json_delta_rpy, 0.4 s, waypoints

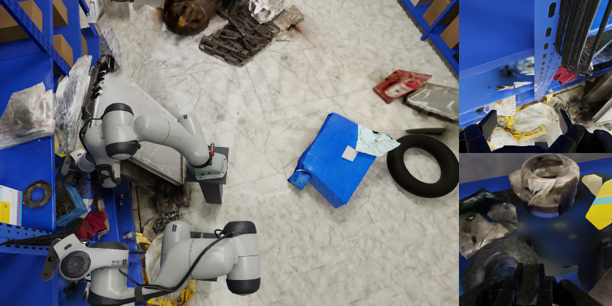R 671 -120 57, 65 5 -76, 7 -100 0, 26. L 345 299 380, 45 -1 -89, 0 -100 2, 87. Camera -212 270 1443, 3 -39 -92, -100 -8 0

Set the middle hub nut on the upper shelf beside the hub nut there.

{"right": {"position": {"x": -41.7, "y": -34.5, "z": 4.0}, "rotation": {"roll": 0.0, "pitch": -0.4, "yaw": -0.1}, "grip": 0.00}}
